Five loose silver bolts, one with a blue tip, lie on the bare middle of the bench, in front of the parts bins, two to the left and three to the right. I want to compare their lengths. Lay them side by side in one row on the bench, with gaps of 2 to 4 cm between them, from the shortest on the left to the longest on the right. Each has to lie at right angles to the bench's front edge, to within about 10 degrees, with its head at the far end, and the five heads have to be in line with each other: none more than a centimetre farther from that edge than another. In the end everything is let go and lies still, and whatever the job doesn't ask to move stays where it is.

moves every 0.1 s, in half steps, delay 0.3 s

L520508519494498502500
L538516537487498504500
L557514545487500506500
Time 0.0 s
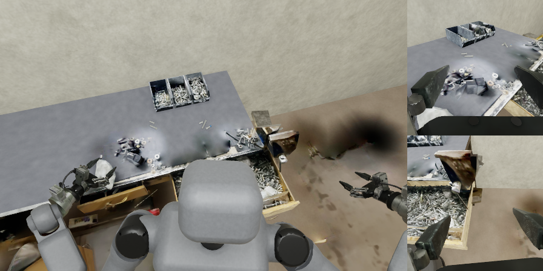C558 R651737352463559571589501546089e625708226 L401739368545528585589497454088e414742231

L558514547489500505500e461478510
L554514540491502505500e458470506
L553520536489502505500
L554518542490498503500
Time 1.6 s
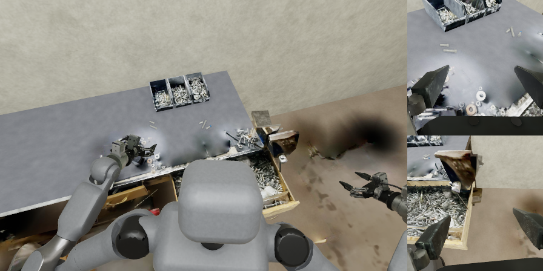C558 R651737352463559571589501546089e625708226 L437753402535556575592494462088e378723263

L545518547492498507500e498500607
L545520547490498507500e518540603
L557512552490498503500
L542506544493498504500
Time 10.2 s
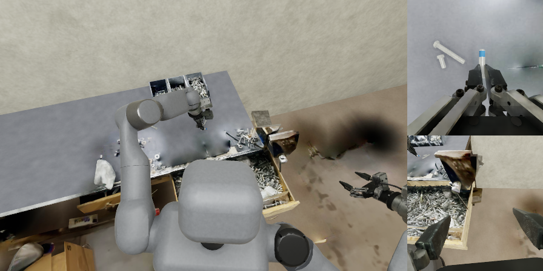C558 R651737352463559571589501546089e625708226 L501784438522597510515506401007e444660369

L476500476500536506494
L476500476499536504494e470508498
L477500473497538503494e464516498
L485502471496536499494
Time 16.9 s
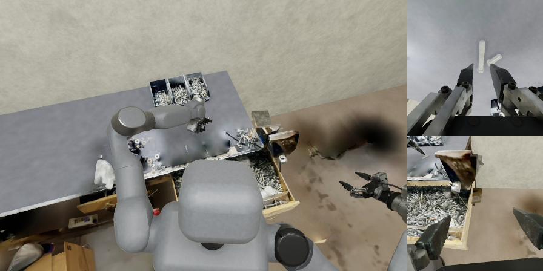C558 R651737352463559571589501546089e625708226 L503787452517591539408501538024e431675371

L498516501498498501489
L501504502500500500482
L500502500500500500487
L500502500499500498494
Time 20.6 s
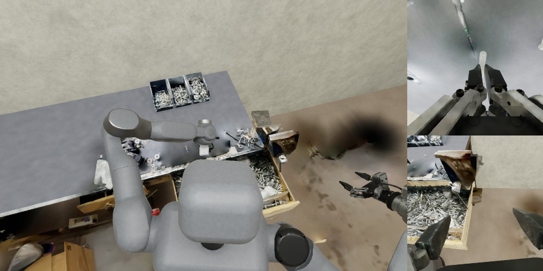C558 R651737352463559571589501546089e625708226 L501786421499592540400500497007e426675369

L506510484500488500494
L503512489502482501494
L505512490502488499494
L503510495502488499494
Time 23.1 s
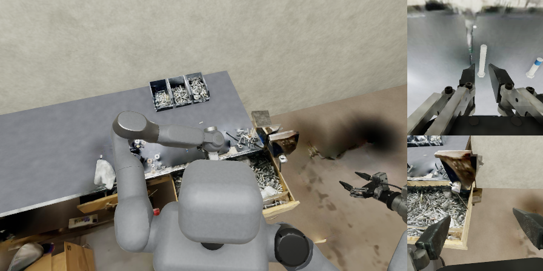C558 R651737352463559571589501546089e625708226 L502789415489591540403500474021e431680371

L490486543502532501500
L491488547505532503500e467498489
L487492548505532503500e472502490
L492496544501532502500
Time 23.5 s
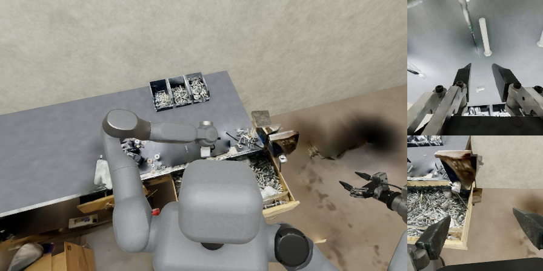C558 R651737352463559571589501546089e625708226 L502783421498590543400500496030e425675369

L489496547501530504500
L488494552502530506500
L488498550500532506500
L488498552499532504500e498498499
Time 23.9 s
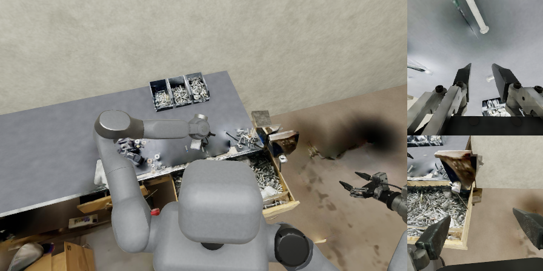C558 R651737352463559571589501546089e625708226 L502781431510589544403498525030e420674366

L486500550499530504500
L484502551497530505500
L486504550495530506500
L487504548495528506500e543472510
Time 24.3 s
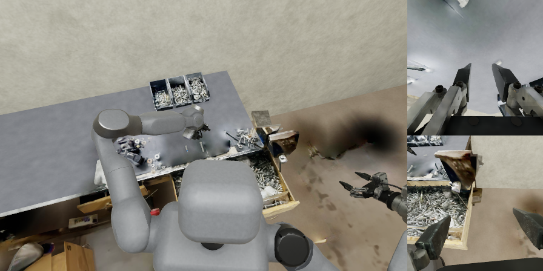C558 R651737352463559571589501546089e625708226 L501780440518590541413495549030e420672366

L489504533497516503500e542464508
L483500532499516504500
L488504529497524503500
L487504527497518503500e540486509
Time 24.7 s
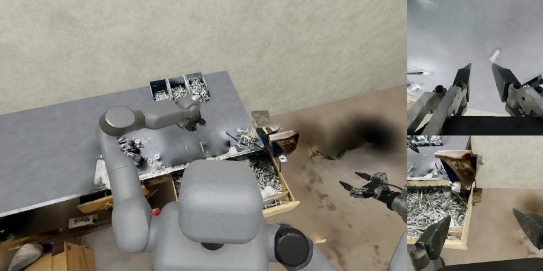C558 R651737352463559571589501546089e625708226 L501781448524591533426495567030e425670368

L488506522497518503500e544486508
L489504520495520504500
L487504520497516503500
L491504517499512502500
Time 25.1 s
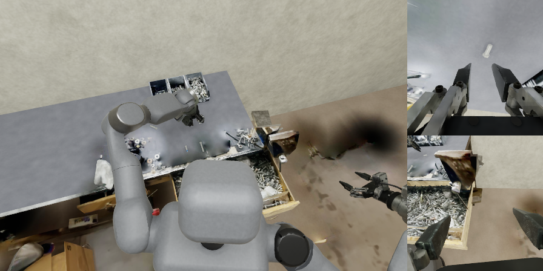C558 R651737352463559571589501546089e625708226 L500781452528592526438496578030e431667369

L493508511496518501500
L495508510494524500500
L489510514496520501500
L489506514499510502500
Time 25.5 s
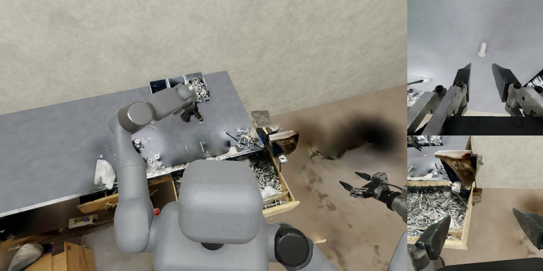C558 R651737352463559571589501546089e625708226 L500782455529593520449498586030e438667371

L493504506
L496502501
L498504499
L498504499
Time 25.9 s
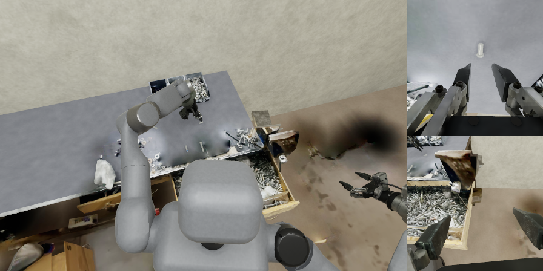C558 R651737352463559571589501546089e625708226 L499783456531594514459500591030e442671372

L498504499
L497504497
L497504497
L498502499
hold
L496502499
L496502499
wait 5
L500526500500500500490
L502550499500502500490
L501540498500502500493
L500528500e492526502
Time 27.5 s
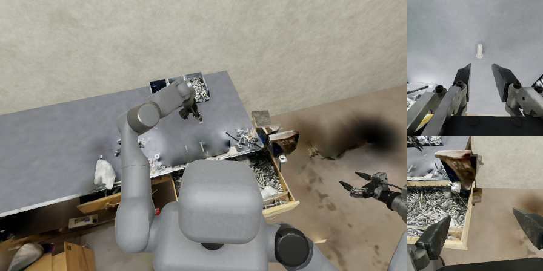C558 R651737352463559571589501546089e625708226 L499783456531594514460500591030e442671372

L499526504e492528502
L504524499499498498489
L502512501500498500489
L501496504502500499482
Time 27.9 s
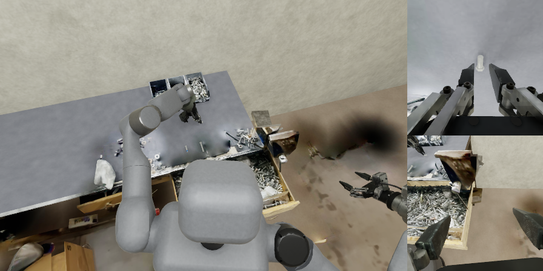C558 R651737352463559571589501546089e625708226 L499791456531594513461500592021e442677373

L502496501500500500487
L502496501500500500494
L502496501500500500494
L502498501500500500494
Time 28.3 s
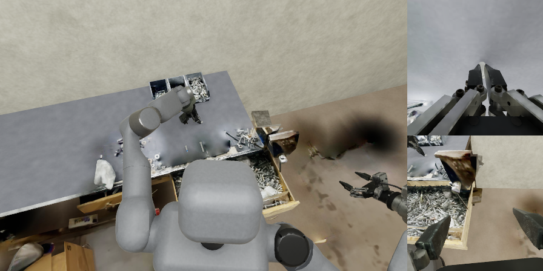C558 R651737352463559571589501546089e625708226 L498794456531594513460500592007e442679373

L502490501
L502482501
L502464501
L500450500e479474494
L501464502e482484495
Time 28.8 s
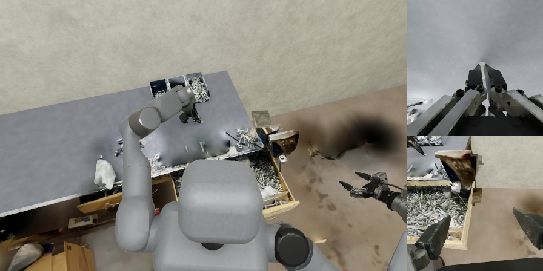C558 R651737352463559571589501546089e625708226 L499792456531594513461500592007e442678373

L508486500
L505500496
hold
hold
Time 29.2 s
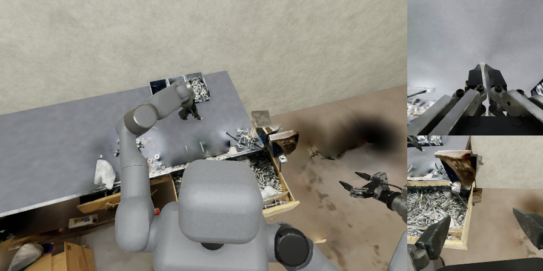C558 R651737352463559571589501546089e625708226 L498786457531594514460500592007e439675372

hold
L485492479498482501494
L468486457495466504494
L463486440493468504494
L470490436495474504494
L473496443496480501494e467456479
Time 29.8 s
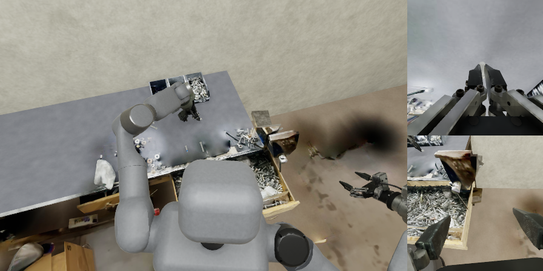C558 R651737352463559571589501546089e625708226 L495785454528595516451500587007e436673371

L471496444496480501494e473452479
L454500445498474507494
L459502447497476503494
L466502443498478501494e477462478
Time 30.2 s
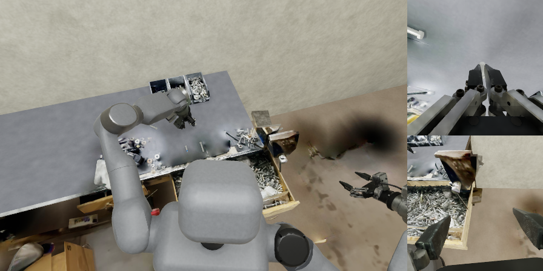C558 R651737352463559571589501546089e625708226 L488783443524595518434502575007e424665366

L463500444499474502494e484452475
L459504447499478504494
L461506447499476502494
L458506444499472502494e482470476
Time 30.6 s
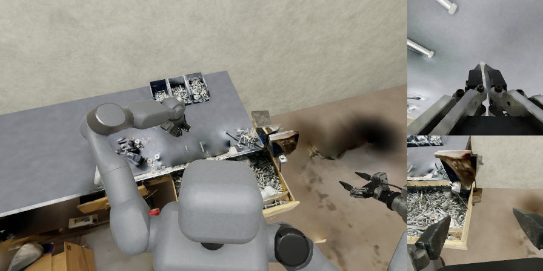C558 R651737352463559571589501546089e625708226 L480783433518596521421502561007e418659361

L467506451499478502494e492468481
L463508453501474504494
L460510451502466501494
L464512448501464502494
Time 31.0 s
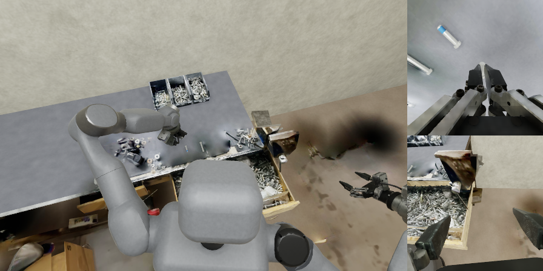C558 R651737352463559571589501546089e625708226 L472785423512597523410501544007e413653357

L470512457501462502494
L486506475500480500494
L488508481502480499494
L482510482504468501494
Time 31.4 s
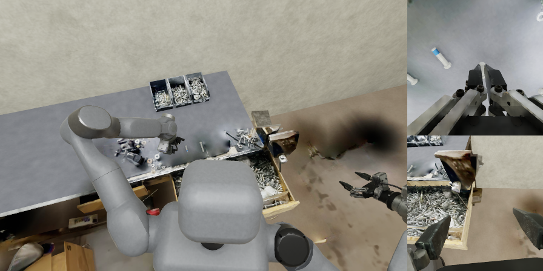C558 R651737352463559571589501546089e625708226 L464787414504596527402499520007e410651354

L490510480502480501494
L494510485504478499494e486522502
L490510488504470499494e487526504
L495512485502480499494
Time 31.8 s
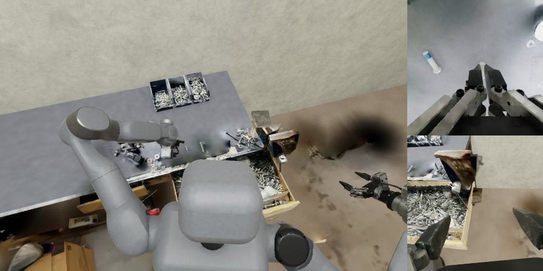C558 R651737352463559571589501546089e625708226 L461788411499596529400499503007e409652353

L500510492504480499494
L498510494504472499494
L500510494504476499494
L503510497502490499494
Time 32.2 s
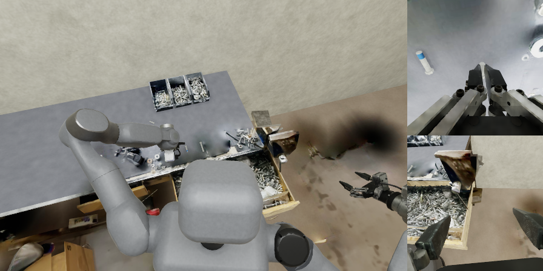C558 R651737352463559571589501546089e625708226 L460790409495595531401499487007e407656354

L501512496
L499510498
L499502502501500502514
L499498502501500502514
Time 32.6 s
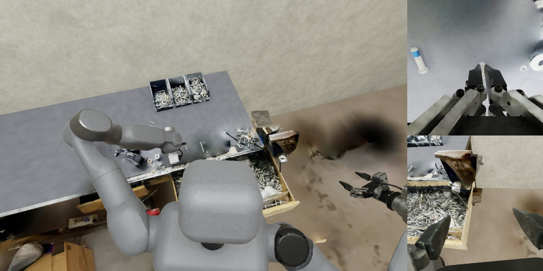C558 R651737352463559571589501546089e625708226 L459792408491594533404501472007e408658356

L498498501500500500512e493506498
L498498501500500500505e491506497
hold
hold
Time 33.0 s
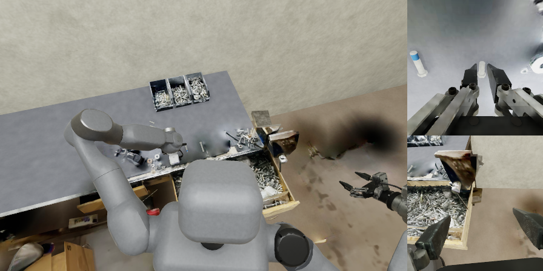C558 R651737352463559571589501546089e625708226 L460793408491594532404500472016e408659356

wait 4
L500482500
L500464500
L497458511499514504512
L493464517498528509512
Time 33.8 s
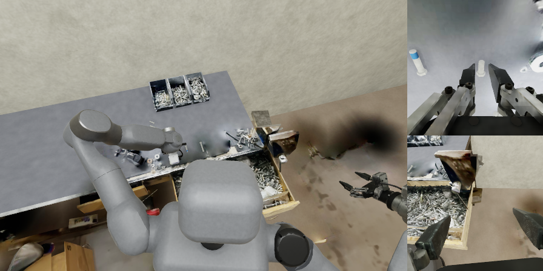C558 R651737352463559571589501546089e625708226 L459793408491594532404500472020e407659356

L484474524497532511508
L481482529497534511500
L479484533498532513500e494496493
L479488533498532513500e493500496
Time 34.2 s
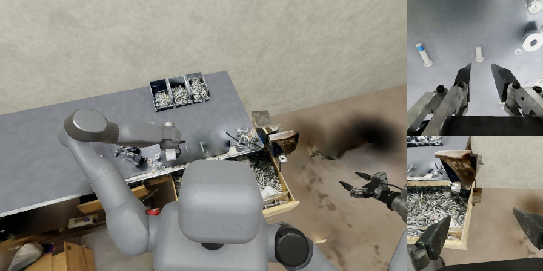C558 R651737352463559571589501546089e625708226 L458786409491594532401495486029e406655353

L481490535497532509500
L478492532495532510500
L475490535497530511500
L477492534497532511500
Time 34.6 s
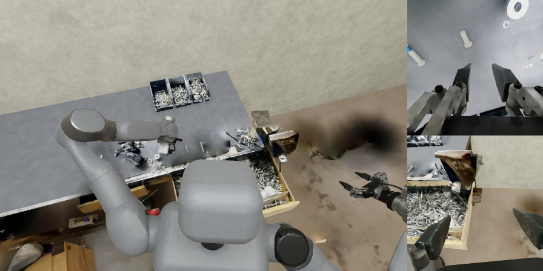C558 R651737352463559571589501546089e625708226 L455783415491594532402486513030e406653352

L479494533495532512500
L479494533495532512500
L479494535495532510500
L478498532493532511500e541472511
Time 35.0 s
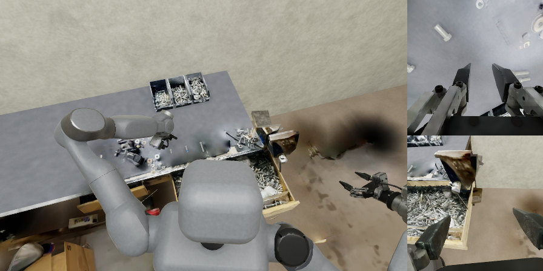C558 R651737352463559571589501546089e625708226 L450782422491595531410479538030e406651352

L477498534493532511500e553464516
L472492538495532512500
L469494536495530510500
L474498533493532511500e553478516
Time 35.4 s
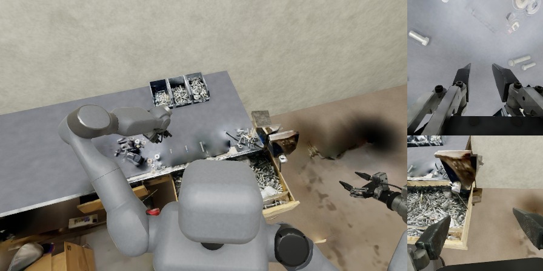C558 R651737352463559571589501546089e625708226 L448782427492596528422476558030e410650353

L477498534493532511500e566476520
L471494536493534511500
L470494538492532509500
L474498537492532509500
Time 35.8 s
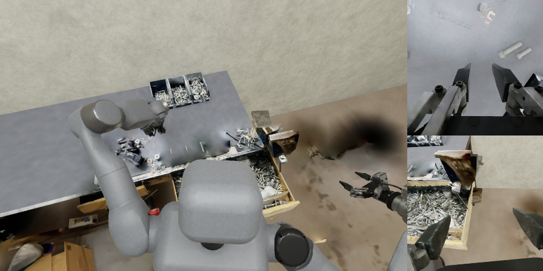C558 R651737352463559571589501546089e625708226 L444781433492596526441475577030e418646356

L477498536492534509500
L475500535492534509500
L475500537492532507500
L475500535490532507500
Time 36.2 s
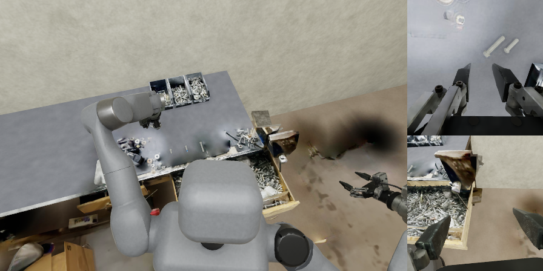C558 R651737352463559571589501546089e625708226 L438781441492597521468477592030e427646360

L475500537492534507500
L478500538491534505500e503542518
L484500524495518504500e493530511
L490500524496516501500
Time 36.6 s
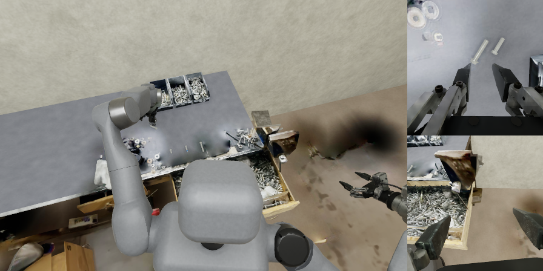C558 R651737352463559571589501546089e625708226 L434781447492598516494484598030e432651364

L491500519492526502500
L487500520495522504500
L489500518494518502500
L491502513492520502500
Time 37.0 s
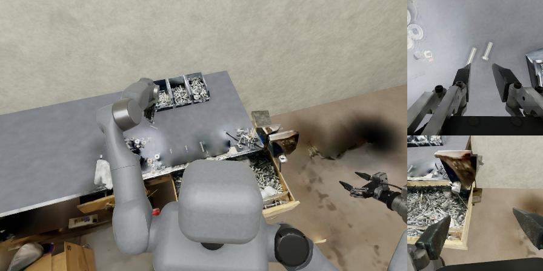C558 R651737352463559571589501546089e625708226 L431782451492599512510488599030e432657366

L492502515495518504500
L495500512496514501500e493526506
L495502510494518502500e491532505
L498504509494524500500
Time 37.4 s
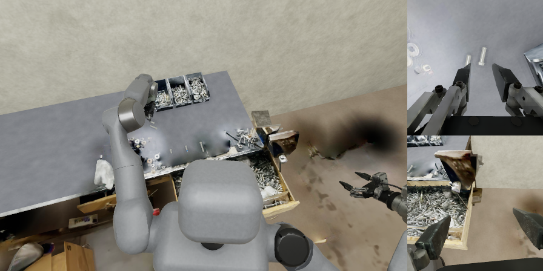C558 R651737352463559571589501546089e625708226 L429782454492599508528494596030e433663369

L499504511494524500500
L498500507496512499500
L500500506
hold
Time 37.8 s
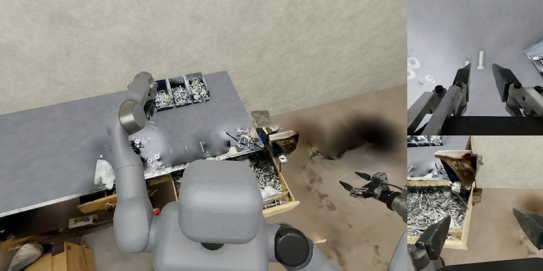C558 R651737352463559571589501546089e625708226 L428783456492600505542499591030e433669370

hold
L504498499
L504498499
hold
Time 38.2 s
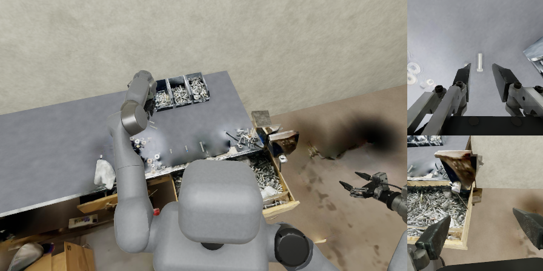C558 R651737352463559571589501546089e625708226 L427783457492600504545500589030e434672371

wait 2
L508524498500500500489
L511548495501498502489
L508540491499498502492
L500530494
L494528502
L496526501500500500489e487524500
